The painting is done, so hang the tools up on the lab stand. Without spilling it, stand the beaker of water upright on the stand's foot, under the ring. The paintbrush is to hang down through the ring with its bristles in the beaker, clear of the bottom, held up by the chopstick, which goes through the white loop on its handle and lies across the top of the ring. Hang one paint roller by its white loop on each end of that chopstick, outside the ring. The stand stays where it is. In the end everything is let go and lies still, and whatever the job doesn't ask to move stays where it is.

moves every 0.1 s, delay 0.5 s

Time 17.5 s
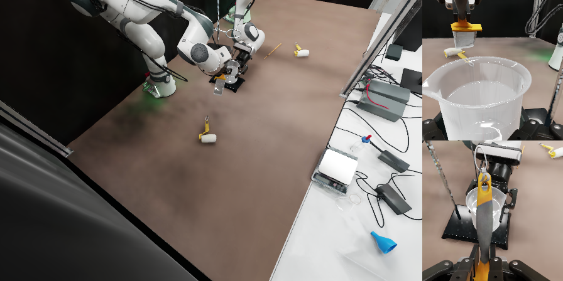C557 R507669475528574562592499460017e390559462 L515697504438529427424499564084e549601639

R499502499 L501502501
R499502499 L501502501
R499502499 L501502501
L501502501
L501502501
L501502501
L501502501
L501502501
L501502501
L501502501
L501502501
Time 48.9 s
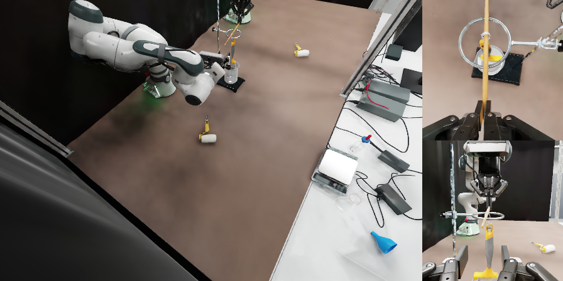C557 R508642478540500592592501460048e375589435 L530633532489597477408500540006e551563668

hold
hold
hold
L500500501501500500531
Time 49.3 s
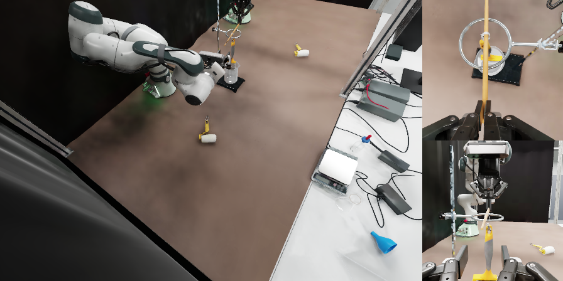C557 R508641478540500592592500460048e374590434 L530633531489597476408500540006e551563668

L500500501501500500532
L500500501500500500531
L500500500500500500520
L500500500500500500508
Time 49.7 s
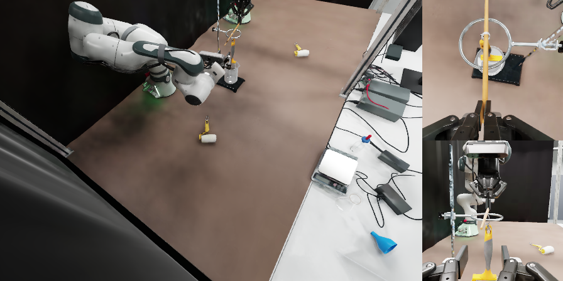C557 R508641478541500591591500459048e374590434 L530633531489597477408500540006e551563668

hold
hold
hold
hold
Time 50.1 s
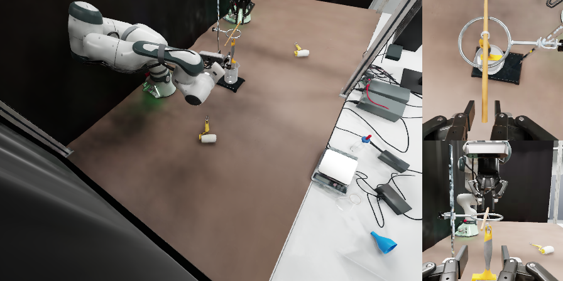C557 R508641478541500591591500459048e374590434 L530633532490597477408499540033e551563668

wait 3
R498502494496499502500 L504488506500498500500
R496503488492498504500 L507476512500496500500
R494503481486498506500 L515478522500488500500
R493504475482497509500 L520483532500480500500
R491505472480497512500 L524492540500474500500
R490507471478496514500 L525500547500472500500
R488509471477495515500 L525503549500471500500
R488509471477495515500 L525505549499471500500
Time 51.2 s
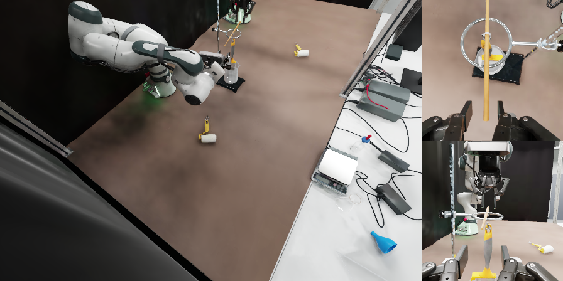C557 R508642477540502591591499460048e374589435 L531631532490597477408500539037e551563669

R488509470477495515500 L526506547499471501500
R487508470477496515500 L526508545499472501500
R487507469477496515500 L528510541499472501500
R487507468477497515500 L529512537499472501500
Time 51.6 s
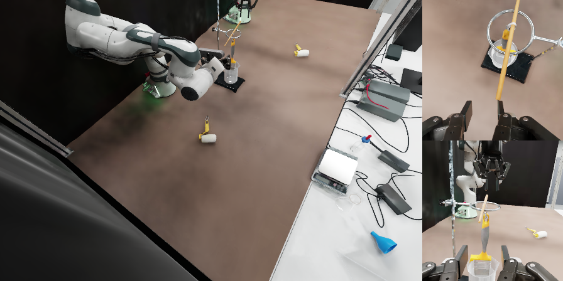C557 R507641471540516590591496460048e372585439 L536627537495597476402500520037e552559674

R487507467478497515500 L529515533499472501500
R487508466478497515500 L530517530499472502500
R486509465478497514500 L531519527500472502500
R486509465477497514500 L532520526500472502500
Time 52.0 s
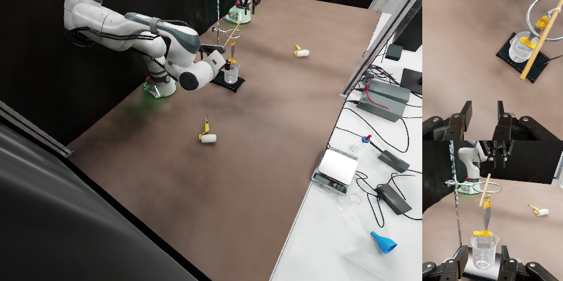C557 R505643463535540585593495464048e375576446 L546629548504597478401501488037e553554683

R485511464477498514500 L532520525500472502500
R484512464477498514500e519479522 L532519524500472502500
R484517463477498513500e519481520 L533519524500472502500
R485519463478498512500 L533519524500472502500
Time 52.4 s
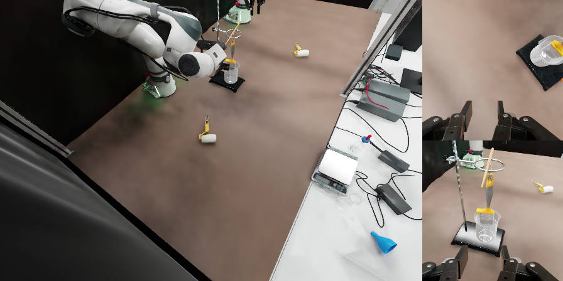C557 R502645455530559575594494467048e378569452 L555633555509598481408501461037e555553687

R486523462478498511500 L533520524501471503500
R486526461477498511500 L533521523501471503500
R484531462476498510500 L533522523501471503500
R483535463476498510500 L532523522501471503500
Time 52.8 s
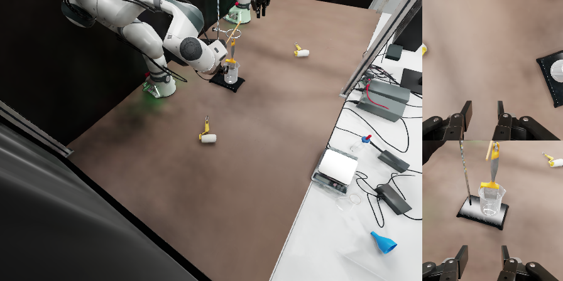C557 R498649447522576562596495472048e381564457 L565639559513598486422501438037e556552688

R482538464477497509500 L530524521501472504500
R481540464478497508500 L529524520501472504500
R485530471483498507500e517489512 L519519516501479504500
R485530471483497506500e518490511 L517518515500479505500
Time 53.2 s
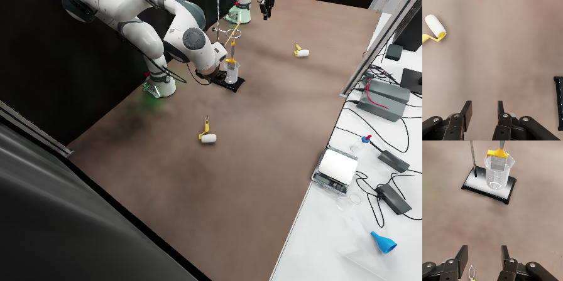C557 R495655439514588546597496477048e383562461 L576644564514599491442500419037e557553688

R485531469482496506500 L516519516500478505500
R488526471484498505500 L512517514499481505500
R487531472484497505500 L514518515499480506505
R487535470483497505500 L515519515499478506505
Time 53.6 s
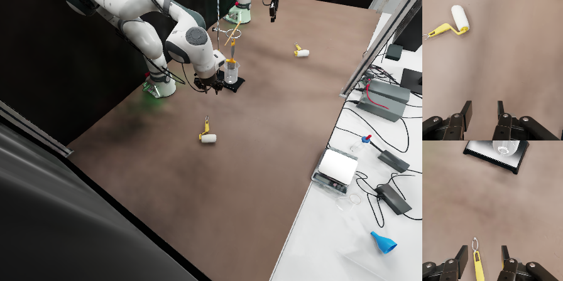C557 R490666431508596528598497482048e385559464 L587649568515599496465501406037e559553686

R488533472485497505500 L513518513499480506505
R488537473485496505500e539489507 L515520514499479506500
R489540473485494505500e549489508 L517521514498477506500
R493532476487494504500 L513518512498480506500
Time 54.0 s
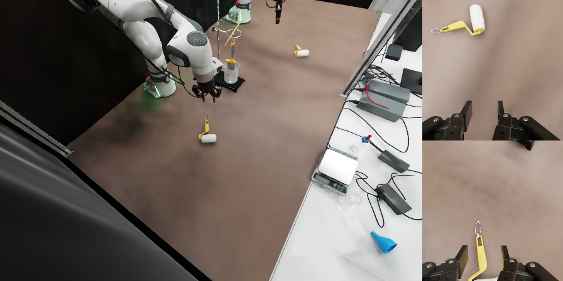C557 R487675426505599515599497487048e388557466 L594653571515599499482501402037e560554685

R495533478488493504500 L516520513497478506500
R496533478488492504500 L519522513497476506500
R497530479488492504500 L523524514496472506500
R497525480489493505500 L526526515496471506500
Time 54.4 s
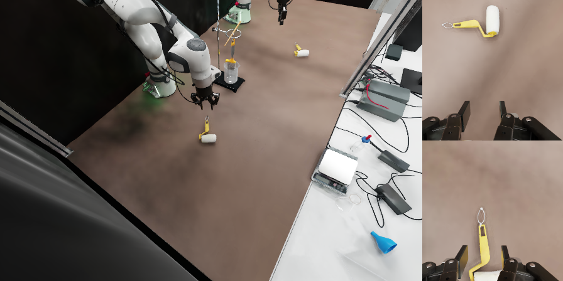C557 R484684422504600504600496491048e392555468 L600656573513599501498501400042e561554684

R500510481490496504500 L527526515496470505500
R502500483492497503500 L526526515496470505500
R501494483493499502500 L526526514496470505500e514503498
R500492483494500502500 L525526514495470505500e515503498
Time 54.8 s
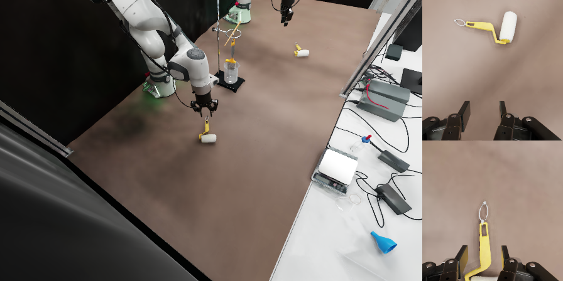C557 R482697420505600497600495500048e404554467 L608660577509600503520502402042e563555682

R499492484494500502500 L526526514495470506500
R499492485495500503500 L525525513494470506500
R499493487495500503500 L524525513494470505500
R499495491496500502500 L524525513494469504500
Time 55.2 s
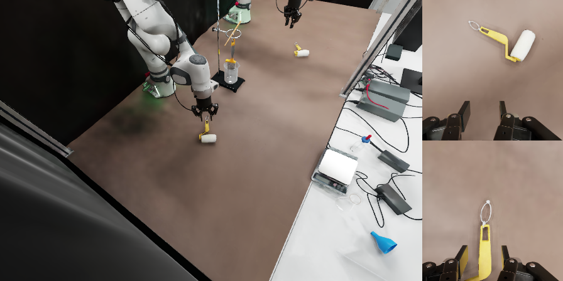C557 R482703419503600493600497505048e413554467 L619666581506600504546501411042e566557679

R499497495 L524525513495469504500
L525524514495469504500
L526524514494469504500
R500502502 L528524514494469503500
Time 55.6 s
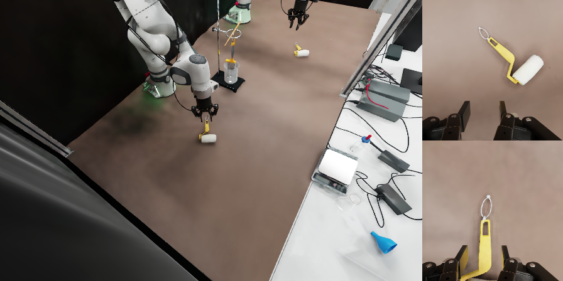C557 R482702417503600491600497506048e414554468 L629672585503600502568500427042e570558677

R500502503 L526530513494469503505
R500502503 L523534512494470503505
R501502503 L513529509495477502505
R501502503 L507530507495481502500
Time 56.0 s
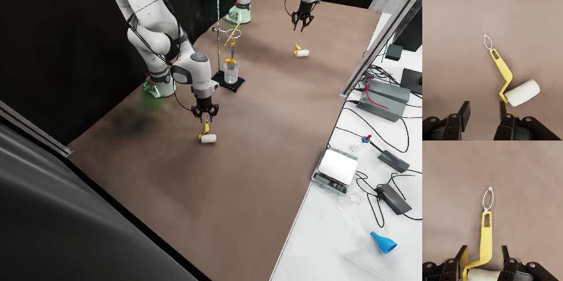C557 R481701414502599487600499507048e416553470 L637677588501600500584500446042e573560675

R501502503 L501529505494484502500
R501502503 L499528505494485502500
R501502503 L499526506495486502500
R500502503 L498522507496487502500
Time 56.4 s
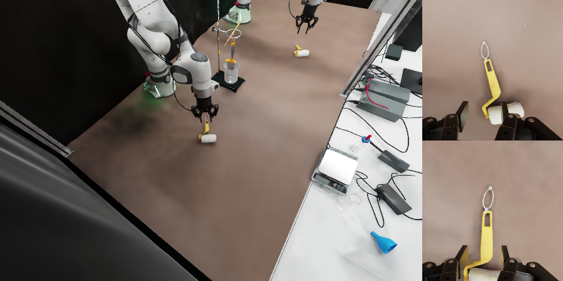C557 R481701414501599487600500506048e416553470 L648685592500600496596499473047e576563672

R500502503 L497515506496490502500
R501501502 L496513505496491502500
R501501502 L495512504496492502500
L494513504496492502500
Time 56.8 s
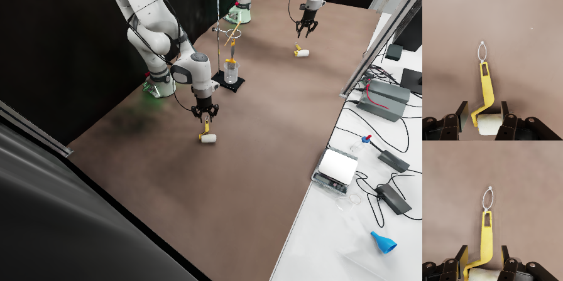C557 R481701414501599487600500505048e416553470 L650693592500600493599498484047e578566669

L494514505496492502500
L494515505496492502500
L495513505496492502500
L495510505496493502500
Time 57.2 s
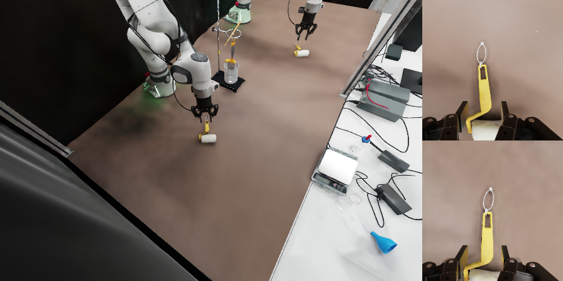C557 R481701415501599487600500506048e416553470 L651697593501600492599498490047e579567667

L495507505496494502500
L494505505497494502500
L494504505497494502500
L494504505497494502500
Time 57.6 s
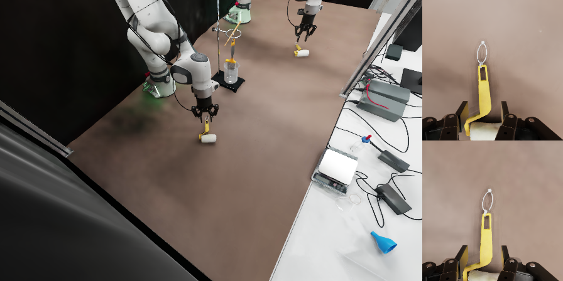C557 R481701415502599488600499506048e416553470 L651699593501600491600498492047e579568666

L494503506497496501500
L495501505498497501500
L496497503
L496494501
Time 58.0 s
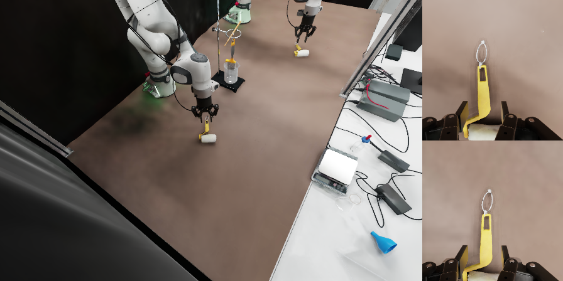C557 R481702415502599488600499505048e416553470 L651701593501600490600498494047e579569666

L497493500
L498495500
L498498501
hold
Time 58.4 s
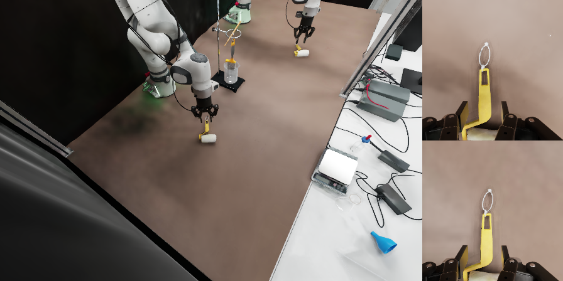C557 R481702415502599488600499505048e416553470 L651703594501599489600499498047e580569666

L500502501
L500502500
hold
hold
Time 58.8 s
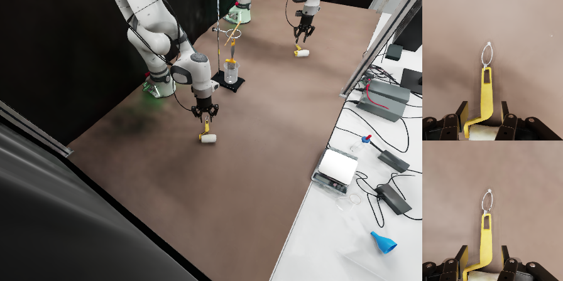C557 R481701415502599488600499505048e416553470 L650701594500599487600499499047e580568667

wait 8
R500510501 L503511501
R500517503500501500500 L504518502
R501519504 L504520502500499500500
R505521506502503499500 L505522500
R508520505502503498500 L506520498
R507518504501503498500 L506518496
